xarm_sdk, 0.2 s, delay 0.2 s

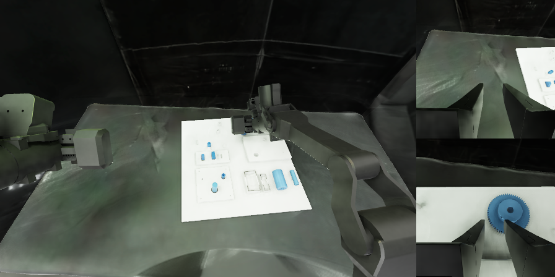R 588 -156 55, 65 7 -75, 11 -99 0, 20. L 352 253 267, 75 0 -67, 2 -100 2, 21. Camera 153 -3 551, 59 2 -81, 2 -100 -1
right.set_servo_cartesian([587.9, -156.0, 54.8, -179.7, -41.2, 6.1])
right.set_gripper_position(202)
left.set_servo_cartesian([351.7, 253.4, 267.2, 177.9, -48.3, 2.7])
left.set_gripper_position(210)

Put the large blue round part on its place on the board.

right.set_servo_cartesian([602.7, -179.2, 54.3, -180.7, -43.1, 6.9])
right.set_gripper_position(212)
left.set_servo_cartesian([351.8, 253.6, 267.2, 177.9, -48.2, 2.8])
left.set_gripper_position(211)
